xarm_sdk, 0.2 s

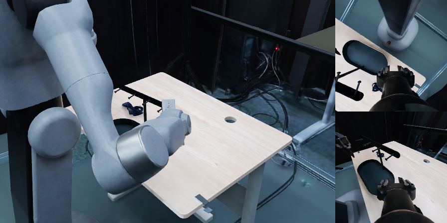R 380 -130 73, 45 59 -67, 80 -60 0, 39. L 251 158 96, 0 -3 -100, -56 83 -2, 36. Camera -279 -893 816, 56 64 -53, 75 -66 0
right.set_servo_cartesian([379.7, -130.3, 73.3, -179.7, -47.9, 52.6])
right.set_gripper_position(325)
left.set_servo_cartesian([250.9, 158.5, 95.7, -178.6, -0.8, -146.3])
left.set_gripper_position(302)

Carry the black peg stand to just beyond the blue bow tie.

right.set_servo_cartesian([379.9, -132.8, 69.6, -179.7, -47.4, 50.1])
right.set_gripper_position(332)
left.set_servo_cartesian([256.8, 146.4, 79.0, -179.4, 0.1, -144.3])
left.set_gripper_position(304)
